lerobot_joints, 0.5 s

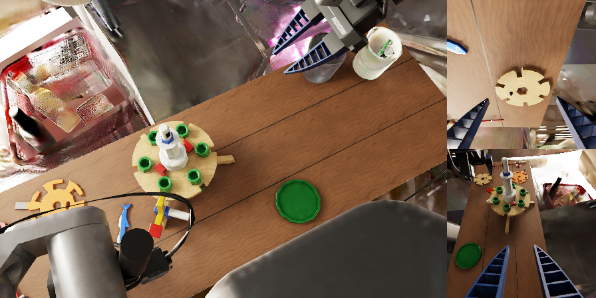R joints -54 -79 28 -77 50 -89 16, 404 -233 358, 3 76 -65, 100 -4 1, 36. L joints -84 66 -77 -140 87 97 82, 219 211 196, -2 27 -96, -100 -7 0, 100. Camera 131 19 878, 32 -16 -93, -45 -89 0
{"right_j1.pos": -54.3, "right_j2.pos": -79.0, "right_j3.pos": 27.9, "right_j4.pos": -76.6, "right_j5.pos": 49.8, "right_j6.pos": -89.1, "right_j7.pos": 15.9, "right_grip.pos": 35, "left_j1.pos": -84.2, "left_j2.pos": 65.7, "left_j3.pos": -76.8, "left_j4.pos": -140.1, "left_j5.pos": 86.9, "left_j6.pos": 96.9, "left_j7.pos": 81.9, "left_grip.pos": 98}

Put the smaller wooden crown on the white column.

{"right_j1.pos": -54.3, "right_j2.pos": -79.0, "right_j3.pos": 27.9, "right_j4.pos": -76.5, "right_j5.pos": 49.7, "right_j6.pos": -89.1, "right_j7.pos": 15.8, "right_grip.pos": 36, "left_j1.pos": -83.1, "left_j2.pos": 61.8, "left_j3.pos": -82.6, "left_j4.pos": -137.9, "left_j5.pos": 81.2, "left_j6.pos": 93.8, "left_j7.pos": 80.0, "left_grip.pos": 99}
